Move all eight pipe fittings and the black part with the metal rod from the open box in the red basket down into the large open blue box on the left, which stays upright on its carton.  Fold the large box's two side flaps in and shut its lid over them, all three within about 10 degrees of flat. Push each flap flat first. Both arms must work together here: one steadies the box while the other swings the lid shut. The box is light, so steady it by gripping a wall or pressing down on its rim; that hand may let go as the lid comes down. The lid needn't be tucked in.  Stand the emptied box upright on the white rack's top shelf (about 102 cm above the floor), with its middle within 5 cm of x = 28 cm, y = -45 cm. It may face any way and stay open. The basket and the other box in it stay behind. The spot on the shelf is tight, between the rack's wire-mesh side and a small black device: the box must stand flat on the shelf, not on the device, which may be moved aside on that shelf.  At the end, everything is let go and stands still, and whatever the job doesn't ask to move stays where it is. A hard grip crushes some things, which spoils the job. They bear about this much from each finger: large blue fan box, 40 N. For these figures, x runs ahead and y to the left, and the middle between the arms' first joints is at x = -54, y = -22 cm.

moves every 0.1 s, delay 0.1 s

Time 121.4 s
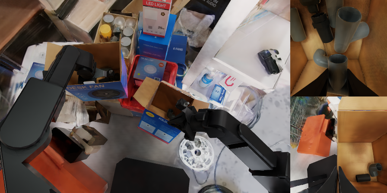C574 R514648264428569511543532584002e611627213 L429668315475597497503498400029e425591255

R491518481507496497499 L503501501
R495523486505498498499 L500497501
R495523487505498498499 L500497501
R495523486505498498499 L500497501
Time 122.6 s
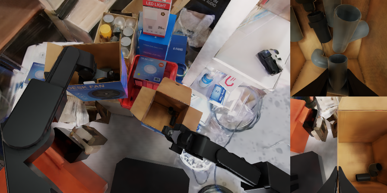C574 R511669258439573531544498590002e611637208 L429669315475597496503497400029e424592255

R496502492
R496501492
R496501492
R496501492
R496501492
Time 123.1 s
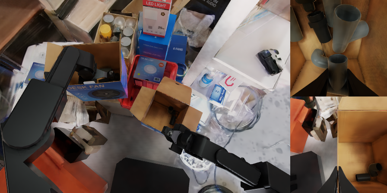C574 R511669258439573531543498590002e611637208 L429669315475597496503497400029e424592255

R498502494
R499501497
hold
hold
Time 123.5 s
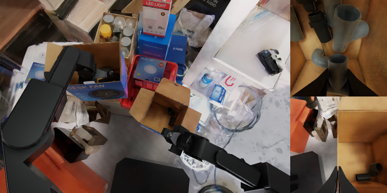C574 R510670256438572530542499591002e611638208 L429669315475597496503497400029e424592255

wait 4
L500503500
L500506501500500499490
L499508500
L498511499499500499490
L500514497
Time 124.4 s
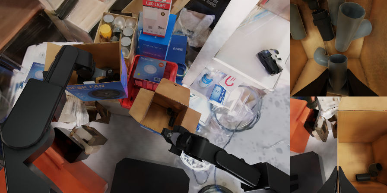C574 R510670256438572530542499591002e611638208 L428668316476597498503499400029e424592255

L501515497498501499490
L502516497497502499490
L503515498
L502515498
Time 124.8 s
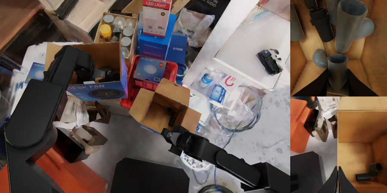C574 R510670256438572530542499591002e611638208 L428671317478598497502498400029e425594256

L502515497498501499490
L501516497
L503516497498501499490
L503515496
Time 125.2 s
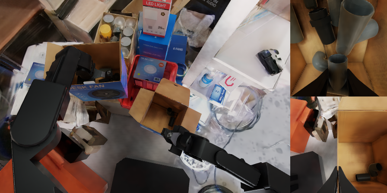C574 R510670256438572530542499591002e611638208 L427673317479598497502497400029e426596256

L503515497498502499490
L502515497
L505516497
L504517496498501499490
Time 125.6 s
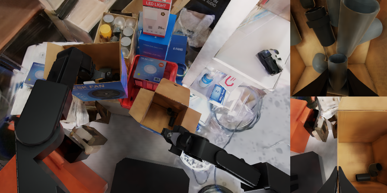C574 R510670256438572530542499591002e611638208 L426675317480598497500497400029e428597257

L505518495497502499490e512507503
L500500500500500500490
L500500500500500500490
L501503498
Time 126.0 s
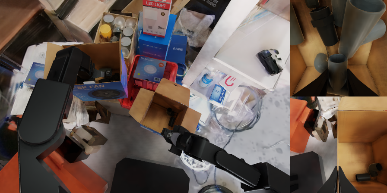C574 R510670256438572530542499591002e611638208 L427675318483598498501498400029e429597257

L501504498
L500504498
L499504498
L500504498499500500514
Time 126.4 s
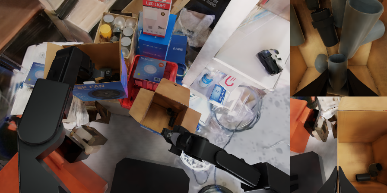C574 R510670256438572530542499591002e611638208 L427675318483599498501498400029e429596257

L500504497499500500514
L500504498499500501513
L499503498
L499502499
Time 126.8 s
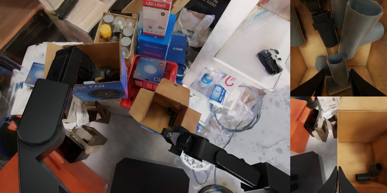C574 R510670256438572530542499591002e611638208 L427675318484599498501498400041e429596257

L500502498
L500502499
L502498499501500499500
L502494500
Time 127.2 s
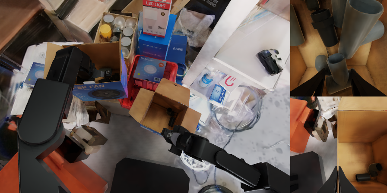C574 R510670256438572530542499591002e611638208 L427675318483599498501498400041e429596257

L507475501505500497500
L507455506509498495500
L506436511516502492500
L511430517522502489500
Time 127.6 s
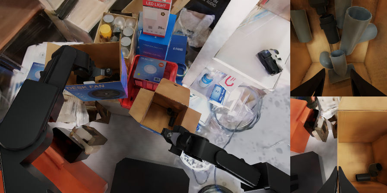C574 R510670256438572530542499591002e611638208 L429666320485599506503507400041e420590253

L513428509520505490500
L511428506519505492500
L510426500518503496500
L508425493516502498500
